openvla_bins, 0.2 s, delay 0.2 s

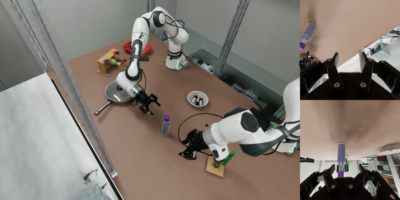R 47 71 1204, 75 66 2, 56 -64 52, 88. L 152 229 831, -49 45 75, -29 72 -63, 59. Camera 1100, 0 -65 -76

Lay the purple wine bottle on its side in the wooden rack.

136 135 125 128 129 128 254 128 128 128 128 128 128 166
